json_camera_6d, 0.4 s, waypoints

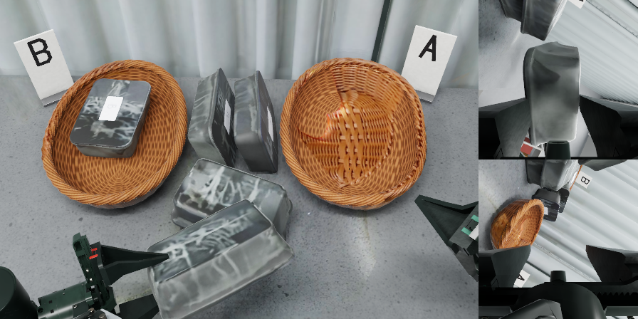R 238 70 596, -57 -46 68, -54 -42 -73, 83. L -91 142 592, 92 -31 23, -22 -91 -35, 49. Camera 699, -3 -64 -77
{"right": {"position": [0.238, 0.070, 0.596], "rotation": [-0.621, 0.784, 0.005, -0.535, -0.419, -0.733], "gripper": 0.083}, "left": {"position": [-0.091, 0.142, 0.592], "rotation": [-0.316, -0.279, 0.907, -0.215, -0.910, -0.355], "gripper": 0.049}}

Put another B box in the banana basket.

{"right": {"position": [0.237, 0.069, 0.596], "rotation": [-0.621, 0.784, 0.004, -0.535, -0.420, -0.733], "gripper": 0.084}, "left": {"position": [-0.091, 0.142, 0.592], "rotation": [-0.038, 0.516, 0.855, -0.375, -0.801, 0.467], "gripper": 0.006}}
